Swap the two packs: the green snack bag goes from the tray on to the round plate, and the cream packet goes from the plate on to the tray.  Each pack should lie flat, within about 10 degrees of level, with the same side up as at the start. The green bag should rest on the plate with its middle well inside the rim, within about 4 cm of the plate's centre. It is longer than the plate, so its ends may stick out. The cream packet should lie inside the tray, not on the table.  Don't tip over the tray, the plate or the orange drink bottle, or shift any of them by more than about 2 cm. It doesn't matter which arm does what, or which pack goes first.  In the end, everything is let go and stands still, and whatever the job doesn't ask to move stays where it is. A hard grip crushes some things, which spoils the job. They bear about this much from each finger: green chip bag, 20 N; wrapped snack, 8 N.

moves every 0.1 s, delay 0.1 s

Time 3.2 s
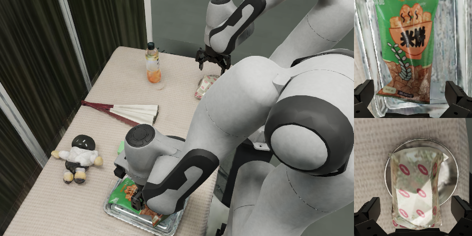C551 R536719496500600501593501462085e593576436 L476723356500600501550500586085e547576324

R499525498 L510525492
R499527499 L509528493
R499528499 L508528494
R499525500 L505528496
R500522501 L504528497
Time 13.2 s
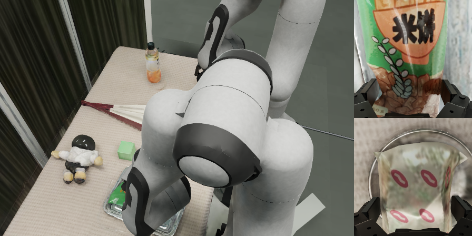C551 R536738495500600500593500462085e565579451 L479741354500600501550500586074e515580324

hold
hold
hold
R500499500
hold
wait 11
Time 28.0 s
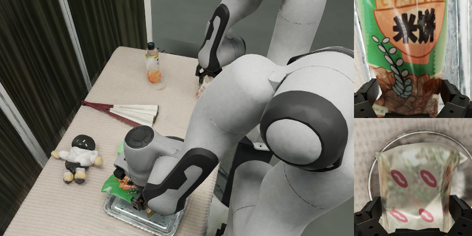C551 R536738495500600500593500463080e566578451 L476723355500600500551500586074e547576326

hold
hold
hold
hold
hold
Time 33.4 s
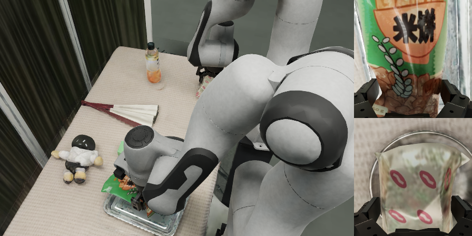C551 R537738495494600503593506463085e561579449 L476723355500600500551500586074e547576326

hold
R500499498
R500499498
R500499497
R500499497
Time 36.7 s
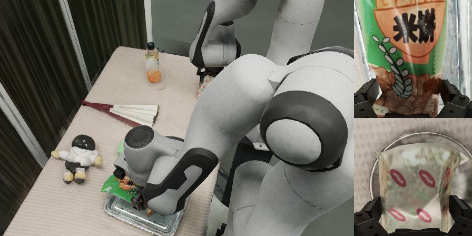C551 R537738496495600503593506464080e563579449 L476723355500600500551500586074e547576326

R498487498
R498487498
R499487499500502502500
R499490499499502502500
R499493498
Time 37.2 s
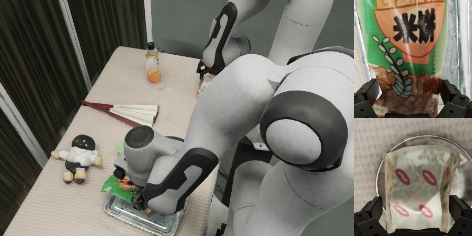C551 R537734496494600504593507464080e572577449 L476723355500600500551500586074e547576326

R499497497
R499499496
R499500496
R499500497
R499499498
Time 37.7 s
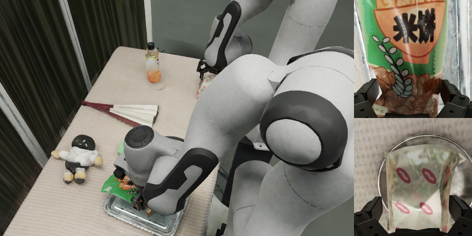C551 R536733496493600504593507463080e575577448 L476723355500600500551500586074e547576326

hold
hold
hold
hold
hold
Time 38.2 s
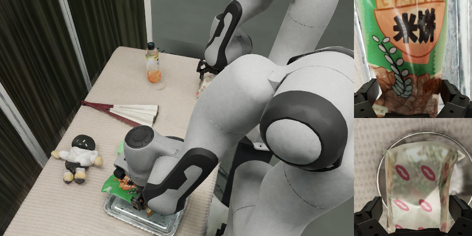C551 R536733495493600502593507463080e575576448 L476723355500600500551500586074e547576326

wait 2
R499499502498500495505
R498498502496500490505
R498497504495501486500
R497496505495501485500
R496496505495501484500
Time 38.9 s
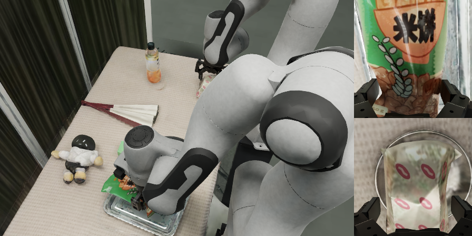C551 R536732495503600498593496463085e575576447 L476723355500600500551500586074e547576326

R495497505494501484500
R496501504496500488500
R497504504498500493500
R498507501499499496500
R499508499
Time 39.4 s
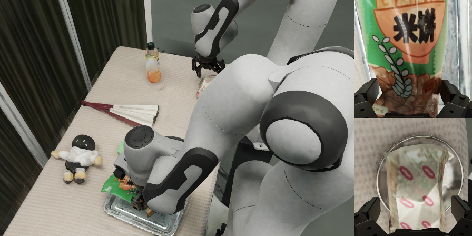C551 R535729497517598493591481462085e573577448 L476723355500600500551500586074e547576326

R499507498
R498506499
R497505499
R497504500
R498502500
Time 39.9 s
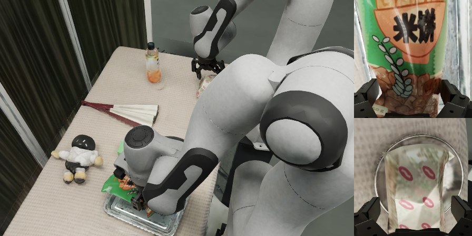C551 R535731496519598492591479463085e571577449 L476723355500600500551500586074e547576326

hold
hold
hold
hold
R491499504
R482499507
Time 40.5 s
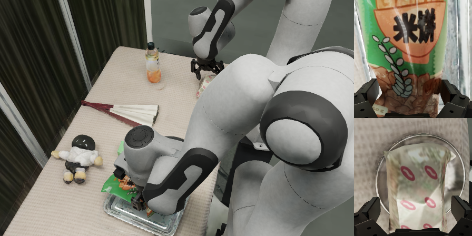C551 R535731497520598492591479464085e569578449 L476723355500600500551500586074e547576326

R475500510
R473501510
R480503506
R489503502
R496503499
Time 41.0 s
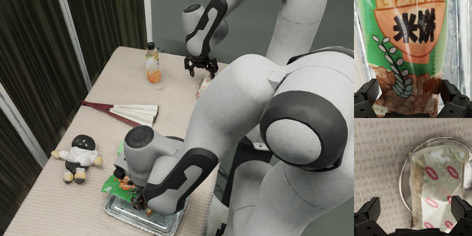C551 R527731500518598494591481463085e566578450 L476723355500600500551500586074e547576326

R499502498
R500501497
R500500497
R499500498
hold
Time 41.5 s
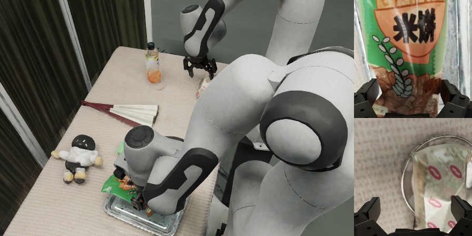C551 R527731500519598493590480463085e564579451 L476723355500600500551500586074e547576326

hold
hold
hold
hold
hold
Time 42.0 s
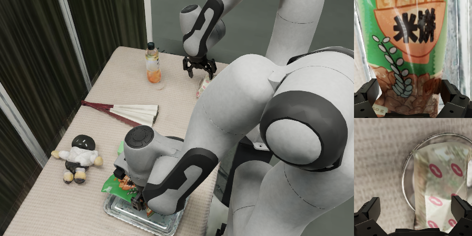C551 R526731500519598492591479463085e564579451 L476723355500600500551500586074e547576326

hold
hold
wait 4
R507500496501500501500
R515501493501501503500
R522502490502501504500
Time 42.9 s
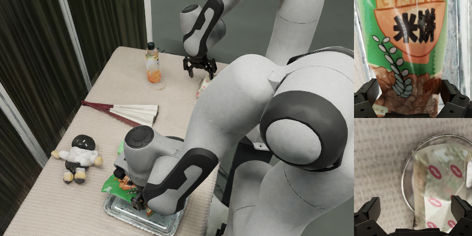C551 R526731500519598492591479464085e564579451 L476723355500600500551500586074e547576326

R527502488503500506500
R524504488504499507500
R521505489504499507500
R514506491503499506500
R509506493503499504500
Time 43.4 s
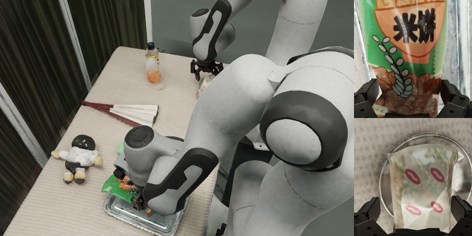C551 R534734497516598492591482462085e567578451 L476723355500600500551500586074e547576326

R505506496503499503500
R503507498502499503500
R503509499502499503500
R503511499502499502500
R503510499
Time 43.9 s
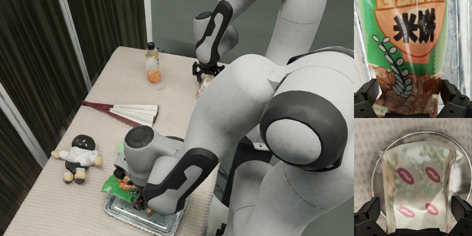C551 R536736496515599493591484463085e567578451 L476723355500600500551500586074e547576326

R503507499
R502505499
R501503499502500503500
R500502499502500503500
R500501499502500503500
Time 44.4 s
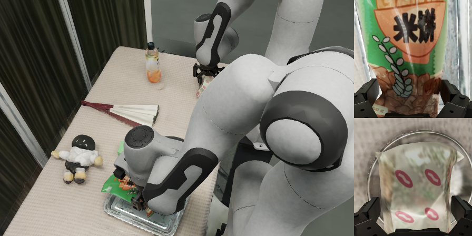C551 R536738496515599493591484463085e565579453 L476723355500600500551500586074e547576326

R501501498
R502501499
hold
hold
hold
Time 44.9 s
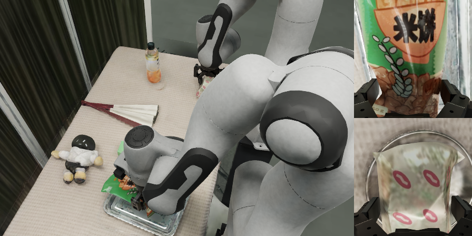C551 R537739496513599495592486462085e565579453 L476723355500600500551500586074e547576326

R498499499
R498499499
R499499499
hold
hold
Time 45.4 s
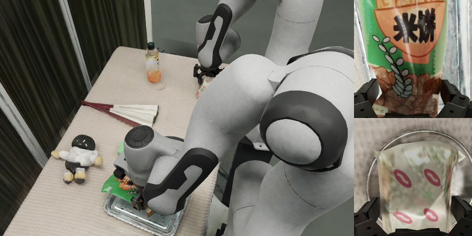C551 R536739495513599495592486463085e565579453 L476723355500600500551500586074e547576326

hold
R499499500
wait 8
R500500499500500499494
R500500499500500499494
hold
hold
hold
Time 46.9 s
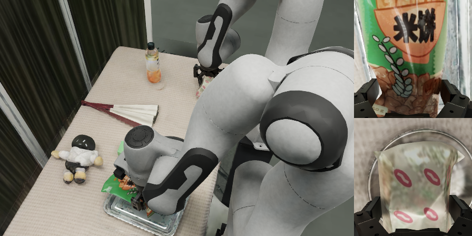C551 R536738495512599495592487463079e565579453 L476723355500600500551500586074e547576326

hold
hold
hold
hold
hold
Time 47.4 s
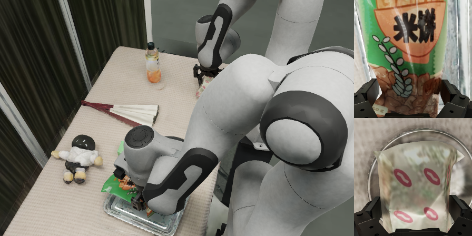C551 R536738495513599495592486462079e565579453 L476723355500600500551500586074e547576326

hold
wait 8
R500498501
R500496501
R500494501
R500492500
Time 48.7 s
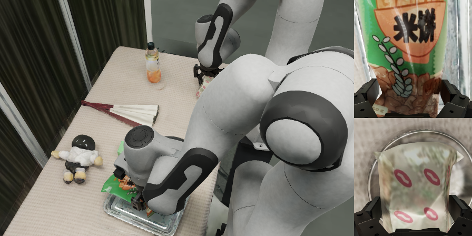C551 R536738495514599495592486463079e565579452 L476723355500600500551500586074e547576326

R500490500
R500489499
R500488499
R500487498
R501491498
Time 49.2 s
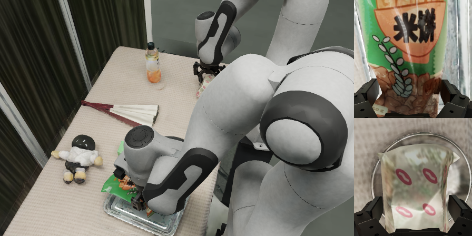C551 R536735496514599495592485463079e569578450 L476723355500600500551500586074e547576326

R501494498
R501498498
R502500497
R502501497
R502501497
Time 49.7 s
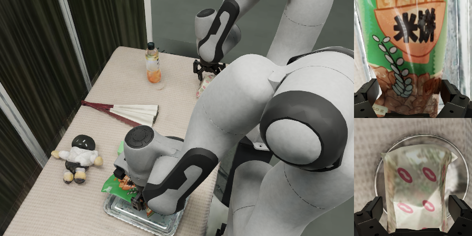C551 R536733496514599495592486463079e571577449 L476723355500600500551500586074e547576326

R502501497
R502501497
R501500498
hold
hold
hold
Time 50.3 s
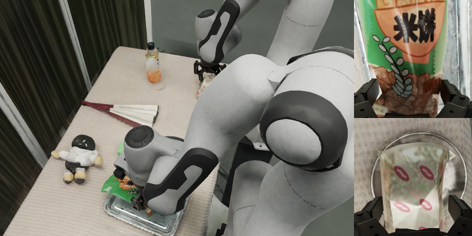C551 R536733495514599495592485463079e572577449 L476723355500600500551500586074e547576326

hold
hold
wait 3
R499506501501500502506
R499510501501499504506
R500514501501499504500
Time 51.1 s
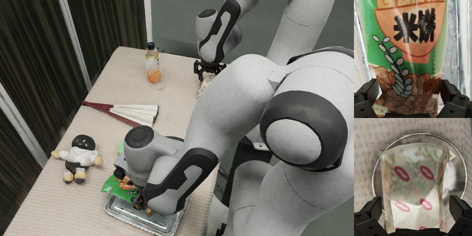C551 R536733495513599495592486462081e572577449 L476723355500600500551500586074e547576326

R501516501
R502517501
R502516502
R501514503
R500512503
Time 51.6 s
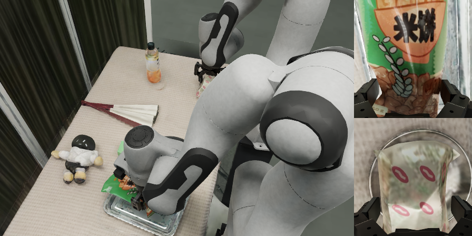C551 R537736495510599496592490462085e569578450 L476723355500600500551500586074e547576326

R500509502
R500507502
R501507501
R502506501
R501506501
R501506501
R501506501
R501506501
R501506501
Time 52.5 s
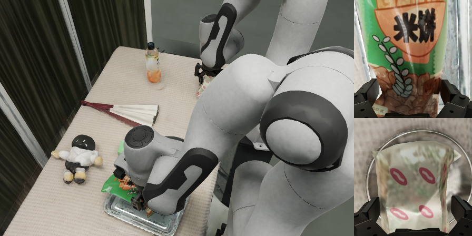C551 R537737495510599496592490462085e568578451 L476723355500600500551500586074e547576326

R501506501
R501505501
R501504500
R501503500
hold
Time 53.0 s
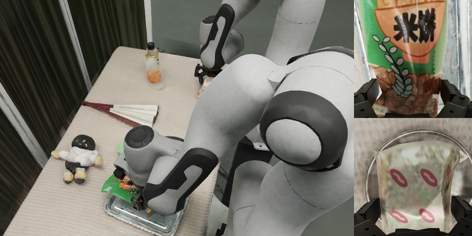C551 R538739495509600496592490463085e566579452 L476723355500600500551500586074e547576326

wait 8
R499497501
R499496501
R499493500
R499491500
R498489500499501499500
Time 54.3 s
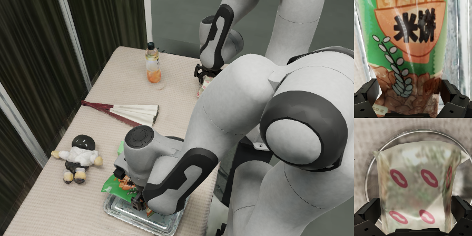C551 R537739495509599496592490463085e566579453 L476723355500600500551500586074e547576326

R497486500499501498500
R497487499
R497488499
R498490497
R499491496
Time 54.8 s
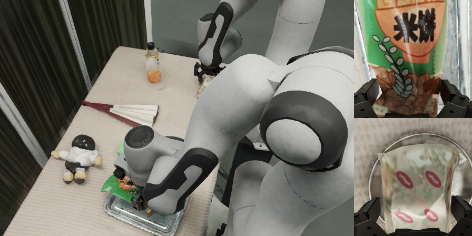C551 R537738496511599495592488464085e566579452 L476723355500600500551500586074e547576326

R499491496
R499491496
R499492496
R499493497
R500496497
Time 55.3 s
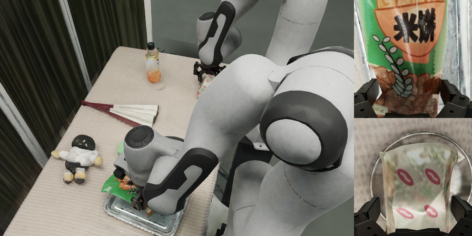C551 R536736496512599495592487463085e568578451 L476723355500600500551500586074e547576326

R502499497
R503501497
R503502498
R502502500
hold
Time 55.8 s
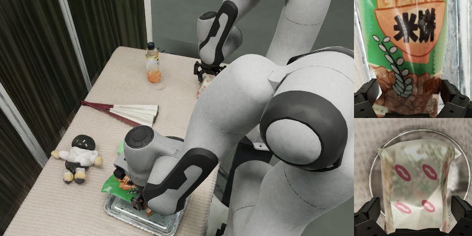C551 R537735495511599495592487462085e570578450 L476723355500600500551500586074e547576326

R499501502
R499501502
R499501502
R499501502
R499501502
R499501502
R499501502
R499501502
R499501502
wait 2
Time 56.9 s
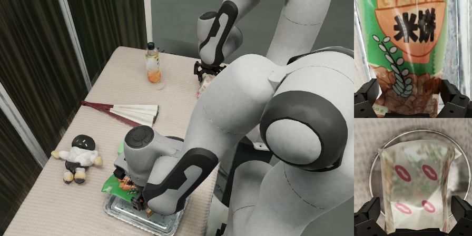C551 R536735495511599495592488462085e570578450 L476723355500600500551500586074e547576326

hold
R500503502
R500504503499500498500
R500506503
R500506502
R500506501
R500505500
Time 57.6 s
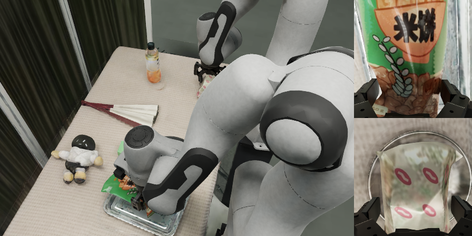C551 R537736496512599495592487462085e568578451 L476723355500600500551500586074e547576326

R499504500
R498503500
R498502500
R498501500
R498501500
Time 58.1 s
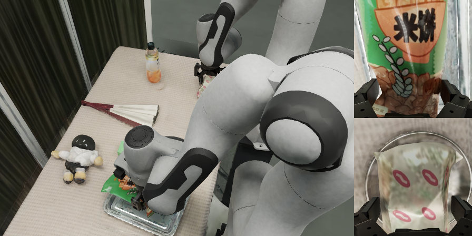C551 R537737496513599495592486463085e566579452 L476723355500600500551500586074e547576326

R497501500
R498501500
hold
hold
hold
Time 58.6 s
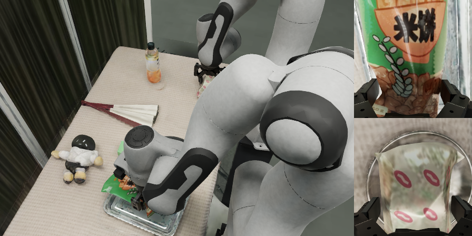C551 R537738496513599495591486462085e566579452 L476723355500600500551500586074e547576326

hold
hold
hold
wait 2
R501499501500500500492
R501500500500500500492
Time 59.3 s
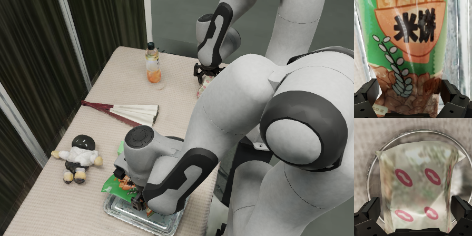C551 R537738496513599494592486463083e566579452 L476723355500600500551500586074e547576326

R501500500500500500495
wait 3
R501498500
R501497500
R501494500
R500492500
R500488500
R500485499
R501486499
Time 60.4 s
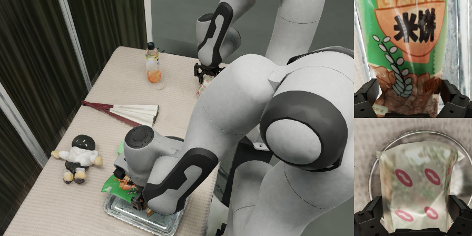C551 R536737496512599495592487462077e566579452 L476723355500600500551500586074e547576326

R502488498
R503490497
R504492497
R504493496
R503494497
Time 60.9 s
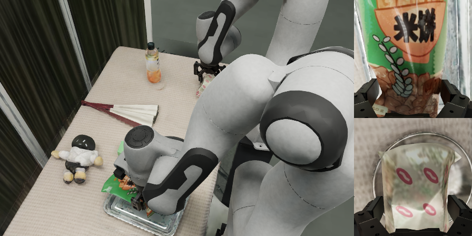C551 R536735496512599495592487464077e569578451 L476723355500600500551500586074e547576326

R502496498
R502498498
R502500498
R501501498
hold
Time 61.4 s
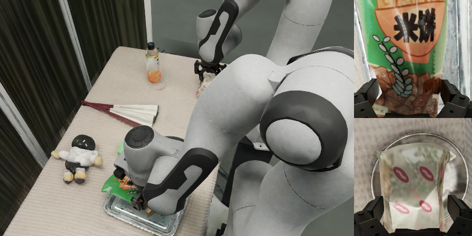C551 R537734496513599495592486463077e571577450 L476723355500600500551500586074e547576326

hold
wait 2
R497501500500500498508
R495500501499500495508
R494502501498500494505
R492503504497499493500
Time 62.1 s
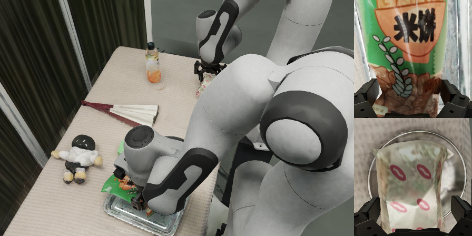C551 R537734495515599494591484462085e571577449 L476723355500600500551500586074e547576326

R493506505498499495500
R494509505499500496500
R495511504499500497500
R496511502
R495510502
